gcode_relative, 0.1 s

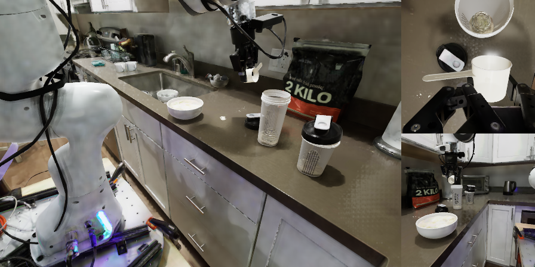R 560 -58 223, 13 -18 -98, -98 -14 -11, 45. Camera -23 -491 408, 56 66 -50, 76 -65 0

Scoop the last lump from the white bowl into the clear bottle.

G91 G1 X2.9 Y-8.8 Z2.4 A0.4 B0.3 C-2.6 S4.9
